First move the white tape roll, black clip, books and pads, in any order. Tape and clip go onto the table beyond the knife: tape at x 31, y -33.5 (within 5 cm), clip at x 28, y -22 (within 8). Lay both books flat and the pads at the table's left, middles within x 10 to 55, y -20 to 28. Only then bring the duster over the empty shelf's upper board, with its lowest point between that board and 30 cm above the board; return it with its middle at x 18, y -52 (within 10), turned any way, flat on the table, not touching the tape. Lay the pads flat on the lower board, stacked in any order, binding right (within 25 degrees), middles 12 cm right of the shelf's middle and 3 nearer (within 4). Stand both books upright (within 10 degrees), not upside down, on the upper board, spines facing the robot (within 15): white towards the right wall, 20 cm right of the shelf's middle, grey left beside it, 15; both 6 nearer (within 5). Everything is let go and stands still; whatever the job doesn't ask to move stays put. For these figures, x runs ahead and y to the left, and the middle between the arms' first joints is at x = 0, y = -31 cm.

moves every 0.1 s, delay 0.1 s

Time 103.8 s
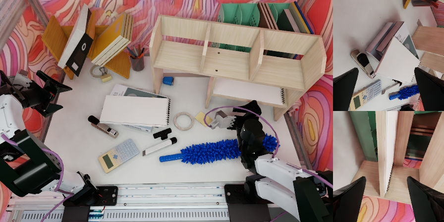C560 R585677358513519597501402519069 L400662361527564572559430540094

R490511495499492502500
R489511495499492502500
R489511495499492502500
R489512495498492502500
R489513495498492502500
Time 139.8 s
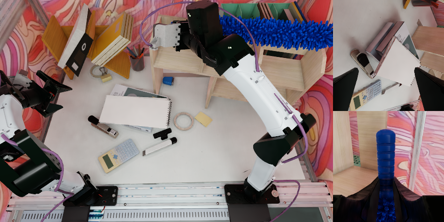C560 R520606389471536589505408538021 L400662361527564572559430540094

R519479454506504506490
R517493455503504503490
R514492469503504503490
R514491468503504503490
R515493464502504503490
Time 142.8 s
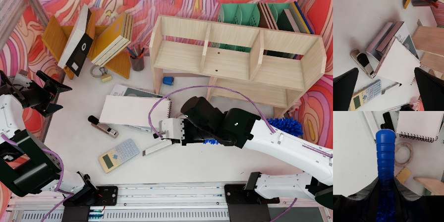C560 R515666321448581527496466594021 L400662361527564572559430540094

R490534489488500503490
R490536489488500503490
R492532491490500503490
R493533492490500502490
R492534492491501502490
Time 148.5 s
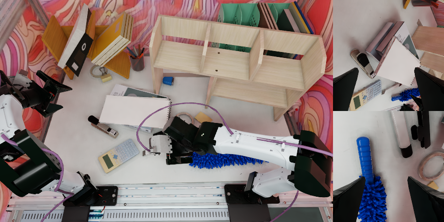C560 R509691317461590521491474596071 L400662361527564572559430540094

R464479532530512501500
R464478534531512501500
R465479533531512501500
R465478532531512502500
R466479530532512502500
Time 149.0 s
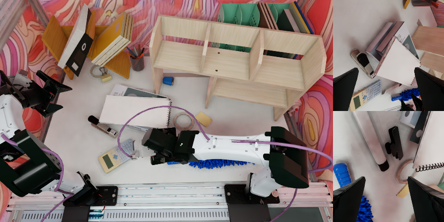C560 R496690325468580550493445583071 L400662361527564572559430540094

R466479528532512502500
R467479527532512502500
R467478525532512502500
R469478523532512501500
R470478521532512501500
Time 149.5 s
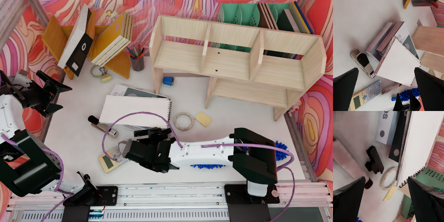C560 R486691331474564572496425566071 L400662361527564572559430540094

R472480518531512501500
R473481516530512500500
R476483513528512500500
R479482510525511501500
R484482507522510501500
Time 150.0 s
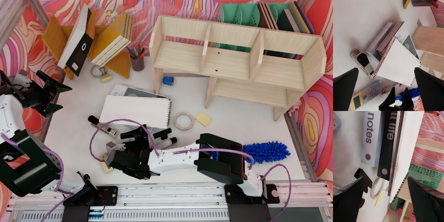C560 R475693336483543589496410543071 L400662361527564572559430540094

R490480504517508502500
R491480503515508503500
R492482502514508503500
R490484501513508503500
R491487500513508502500
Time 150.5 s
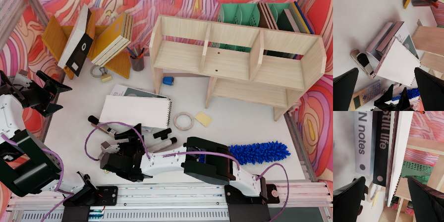C560 R470692338488530595497405530071 L400662361527564572559430540094

R492488500513508501500
R493487500512507502500
R496486499510506502500
R499484498509506503500
R499483498507505503500
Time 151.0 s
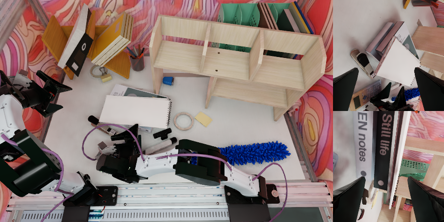C560 R467693339491524597496403524071 L400662361527564572559430540094

R499484497507505503500
R499486497506504503500
R500487497506504502500
R500487497506504502500
R501488497506505502500
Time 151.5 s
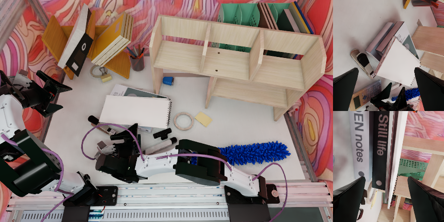C560 R467692339491524597496403523071 L400662361527564572559430540094

R501488497506505502500
R501488497506505502500
R501488497506504502500
R501489497505504502500
R501489497505504502500
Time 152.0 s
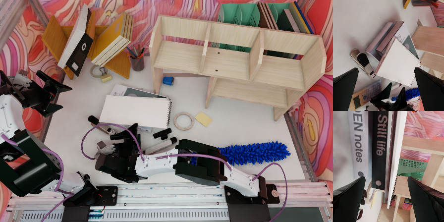C560 R467692339491523597497403523071 L400662361527564572559430540094

R502489497505504502500
R502489497505504502500
R502489497505504502500
R502489497505504502500
R502489497505504502500
R501490497505504502500
R500491498504503502500
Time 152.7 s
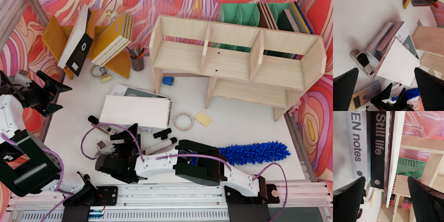C560 R467691339492521597497402521071 L400662361527564572559430540094

R500494500503503502500
R501498500
hold
hold
hold
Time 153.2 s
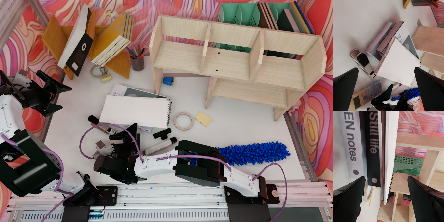C560 R467689338493519598498402519071 L400662361527564572559430540094

hold
hold
hold
hold
hold
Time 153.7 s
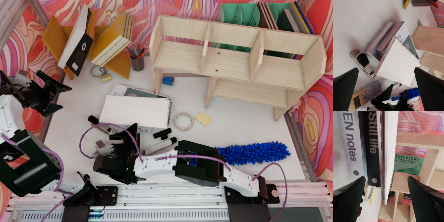C560 R467689338494518598500402518071 L400662361527564572559430540094

hold
R497499505500499500500
R494498510499497500500
R494498517
R495499522
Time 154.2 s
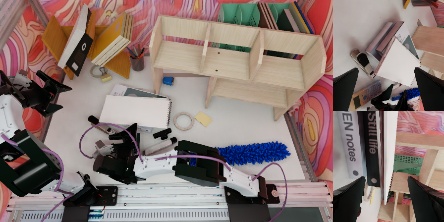C560 R466689339494517598499402517071 L400662361527564572559430540094

R497501525499498500500
R499503526
R499505523
R497506515498497499500
R497506512498497499500
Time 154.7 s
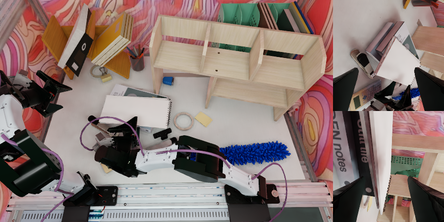C560 R466688346495516599501401516071 L400662361527564572559430540094

R497506511498497499500
R497506513498497499500
R498504516
R498503517
R497502514
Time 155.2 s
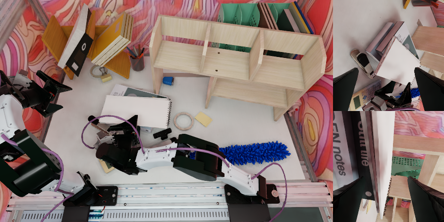C560 R467689349496517598499401517071 L400662361527564572559430540094

R496503510
R496503506499497500500
R496503505499497500500
R496503505498497500500
R496502505498497500500
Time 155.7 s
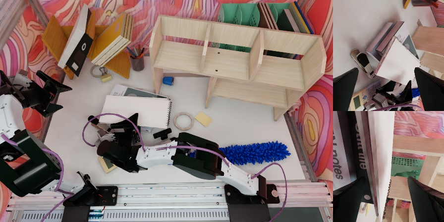C560 R467689350496517598499401517071 L400662361527564572559430540094

R496502505498497500500
R496502505
R496502505
R496502505
R496502505498497500500
R496502505
R497502505
R498501504
R499500503
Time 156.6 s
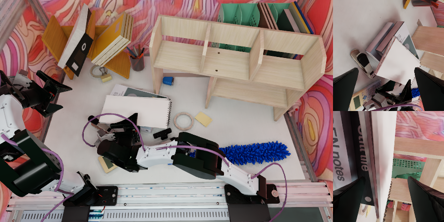C560 R466689350494518598499402518071 L400662361527564572559430540094

hold
hold
hold
R499499501501500501460 L500499500500500500460
R499499501501500501460 L500500500500500500460
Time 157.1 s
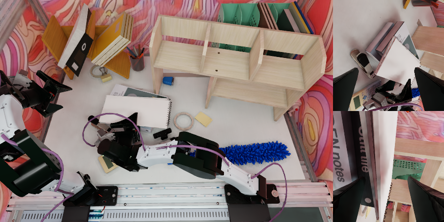C560 R466690351494519598498402519066 L400662361527564572559430540088

R500499501501500501460 L500500500500500500460
R500499501501501501466 L500500500500500500460
R501496500501501502471 L500500500500500500460
R501495500501501501482 L500499500500500500465
R501497500500500500483 L500499500500500500484
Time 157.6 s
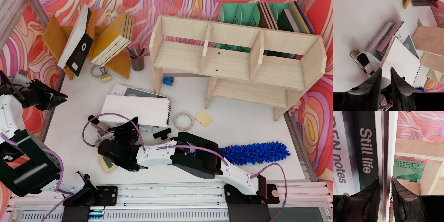C560 R466690351494518598499402518018 L400662361527564572559430540011

R501497500500500500483 L500500500500500500494
R501497500
R501497500
R501497500
R503482500500501497490 L504500506504506502500
R505467500501501494490 L507501512508512503500
R505468500501501494490 L507501512508511503500
R511457499502502500490 L508503513508512502500
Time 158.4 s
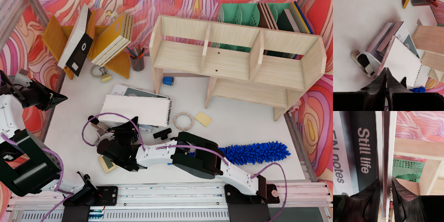C560 R466689351494518598498402518017 L401662362529563572561430537000

R516448497503502505490 L509503513507512502500
R520437496505503510490 L510504513507512502500
R533440493505503510490 L511505513506513501500
R543447492505504510490 L511504513507513502500
R548454491505504511490 L510503513507513502500
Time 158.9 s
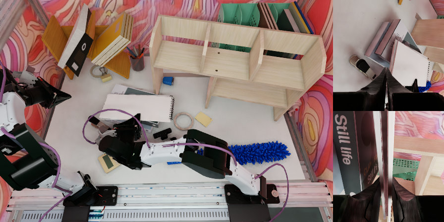C560 R471681350493519598498402519015 L403665365536560571565429527000

R549458492505504511490 L509501514507512502500
R549460493505504511490 L509500515507512502500
R550461493505504511490 L509499515508512502500
R551462492505504511490 L509498516509513502500
R551464492505504510490 L509498515509513502500
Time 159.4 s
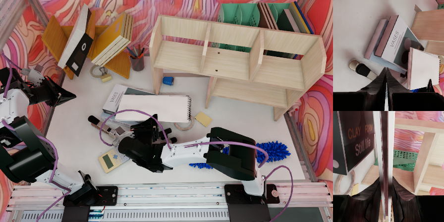C560 R490676346493520598497402520015 L407668369544558568569429516000

R551466492504503509490 L509498515508513502500
R536470495505503509490 L507496512507510501500
R536472495504503508490 L508496512507510501500
R538474494504503507490 L509497511507510500500
R548476491503503505490 L510499513507512500500
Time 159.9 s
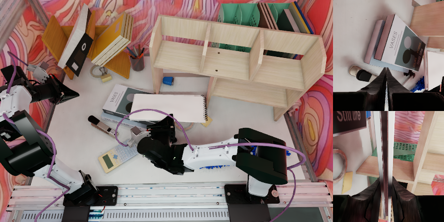C560 R503672344492520598498402520015 L408669371550556566570429507000

R539476494504504505490 L509498511506510500500
R540476494504504504490 L509498511506510500500
R542480494504503503490 L510498510506511500500
R549484492503503501490 L511498511506512500500
R553483493503503501490 L513501511506513500500
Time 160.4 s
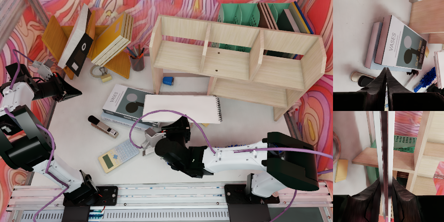C560 R517669341491521597499402521015 L410671375555554564571430498000

R552482494503502502490 L514502509505513499500
R548485494503502501490 L514501508505512499500
R548489494503501500490 L513500509505513499500
R548492495503501499490 L514501509506513499500
R543495495 L513500509505512498500
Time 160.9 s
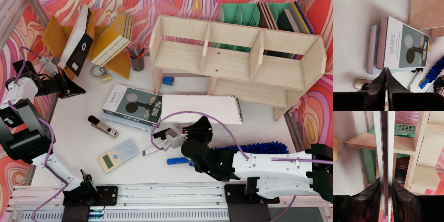C560 R535666339491521597499402521015 L413673379561552559572432486000

R544495495502500498490 L514502508505513498500
R543495495501499498490 L515501509505513498500
R537497496 L513500508505512498500
R538499496501498498490 L515502509506513498500
R537502496500497496490 L516503510506514498500
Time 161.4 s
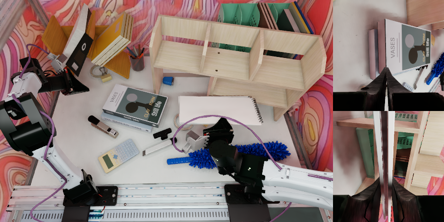C560 R551665337490521597499402521015 L416675382567550554570433475000

R540501497501496498490 L517507515507514499500
R542496498503496501490 L518511518508514500500
R537492500506498502490 L518512513506511499500
R528491501506498502490 L515511508504508498500
R518491502506498501490 L512508505503505498500
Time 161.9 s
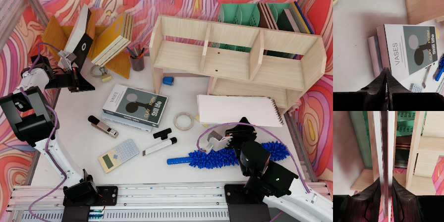C560 R570664336491518598503402518015 L420681387573549547567436462000

R508492503505496501490 L509505505503503498500
R506489503507497502490 L510506503502503497500
R504486503508497503490 L512509500500503497500
R504483503509498504490 L512511497499503496500
R503481503510498504490 L512513495498502496500
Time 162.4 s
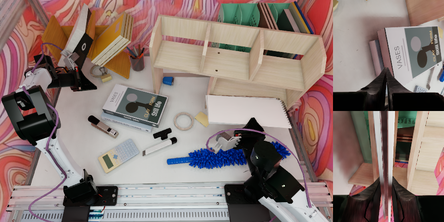C560 R577665336494519598502402519015 L421682389573548547567439459000

R502480503511498504490 L512512495498502496500
R502479503511498504490 L511511496498502496500
R503478504511499504490 L511509496498502496500
R502477504511499504490 L511508496498501496500
R499477503512498503490 L510508496497501495500
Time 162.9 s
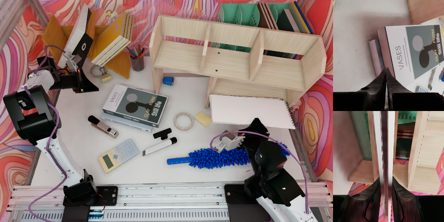C560 R581666336496519598503402519015 L423685389574548547567439458000

R496476503512498503490 L509506496497501496500
R495476503512498503490 L508503497498501496500
R496476503511498504490 L508503497498501496500
R497477503511499504490 L508503497498501496500
R497477503511499504490 L508503497498501496500
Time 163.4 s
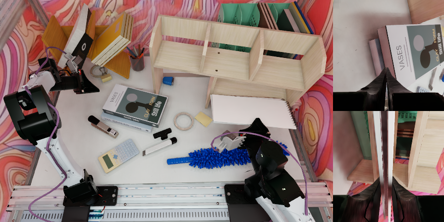C560 R581666336495518598502402519015 L423685389574548547567439458000

R497476503512499504490 L509503496497501496500
R497476504512499504490 L508503496497501496500
R497475504512499504490 L509503496497501496500
R497475504512499504490 L509503496497501496500
R497475503512499504490 L508503496497501496500
R497475503512499504490 L508503496497501496500
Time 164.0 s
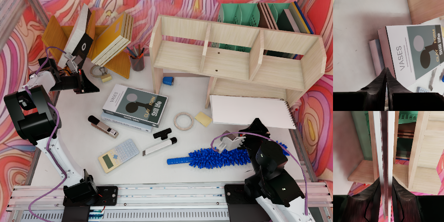C560 R581666336494519598502402519015 L423685389574548547567438458000

R497475503512499504490 L508503496498501496500
R498475503512499504490 L508503496498501496500
R498475503512499504490 L508503496497501496500
R497475503512499504490 L508503495497501496500
R498475503512499504490 L508503495497501496500
R498475503512499504490 L508503495497501496500
R498475503512500504490 L508503495497501496500
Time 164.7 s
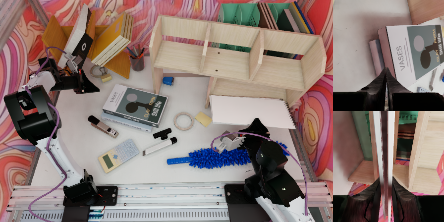C560 R580666336494519598502402519015 L423685389574548547567439458000

R498475503512500504490 L508503495497501496500
R498474503512500504490 L508502496498501496500
R499474503512500504490 L506501497498501496500
R499474503512500504490 L504500498499501497500
R499474503512500504490
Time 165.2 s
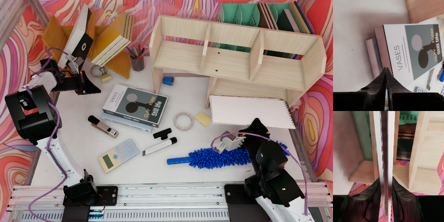C560 R580666336494519598502402519015 L425686388575547546565436459000

R498474503512500504490
R498474503513500504490
R498474503512500504490
R497472505514498503490
R496470507515497503490
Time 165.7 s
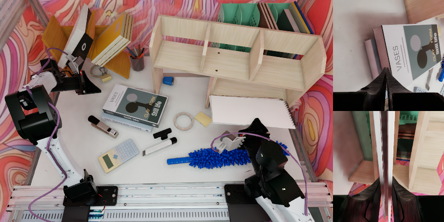C560 R580666336494519598502402519015 L425686388576547546564436459000

R494469508516495502490
R492466509517493503490
R491466508517493503490
R493465509518494503490
R496465509518495502490
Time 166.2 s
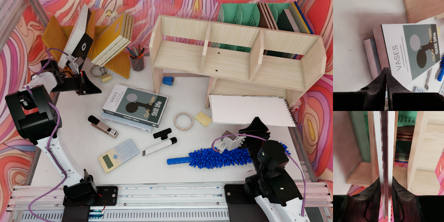C560 R580666338491517598500401517015 L425686387576546545564435459000

R499465509518496502490
R501464509517498501490
R500463509518498501490
R499463509518497500490
R499463507518497501490
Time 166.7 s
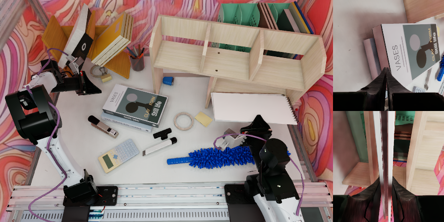C560 R582666340492515598500401516015 L425686387576546545564435459000

R502462505518499501490
R503462505518501501490
R503463505518501501490
R506464504518503501490
R508465504518504501490
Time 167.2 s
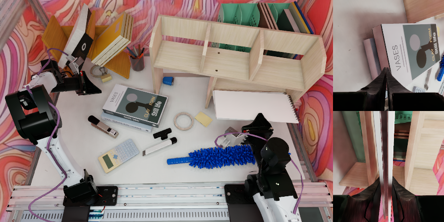C560 R584665341493513599501401513015 L425686387576546545564435459000

R509464503518504501490
R509463503518505502490
R507464502517504501490
R505467504518507504490
R506469504519511506490
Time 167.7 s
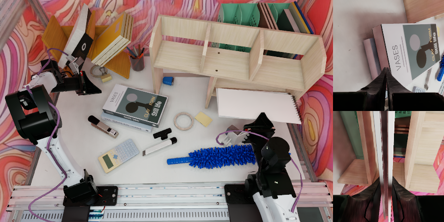C560 R587665342497512599501401512015 L425686387576546545564435459000

R508469504519513506490
R508468503518511506490
R508464503519509506490
R504462504519506506490
R503464505519505506490
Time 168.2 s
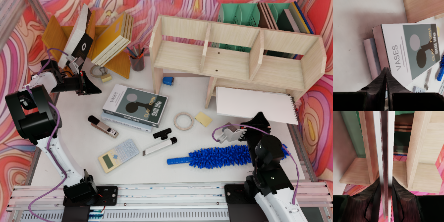C560 R586667344502512599501401512015 L425686387576546545564435459000

R502465505518505506490
R501466506518503506490
R500465506518501505490
R498465507518500505490
R497465507518499505490
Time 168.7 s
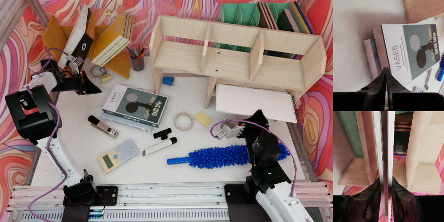C560 R585667346505510599501401510015 L425686387576546545564435459000

R497465508518499505490
R498466508518499505490
R499466508518500505490
R500466508518500504490
R500464509518500504490
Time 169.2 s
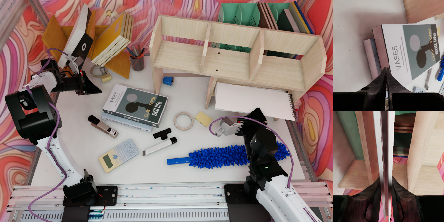C560 R585668349505511599501401511015 L425686387576546545564435459000

R501463508519500504490
R500464509519500504490
R499463509519500504490
R499463509519500504490
R499463508519500504490
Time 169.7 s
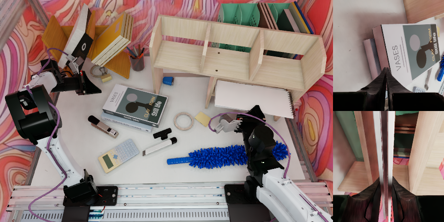C560 R585669353506512599501401512015 L425686387576546545564435459000

R499461508519500504490
R499461508519499504490
R500461509519499503490
R500460510520499503490
R499459510520499503490
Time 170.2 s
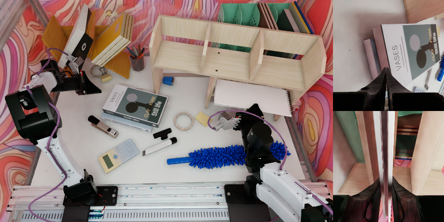C560 R586671356507512599502401512015 L425686387576546545564435459000

R498457510520498502490
R499455510521498502490
R500454510521498502490
R500454510521499502490
R499453511521498502490
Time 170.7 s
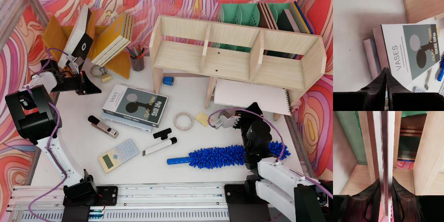C560 R587673358507512599502401512015 L425686387576546545564435459000

R498452511522498501490
R499451512522499501490
R500450513522499501490
R500449512522499501490
R501451512522500501490
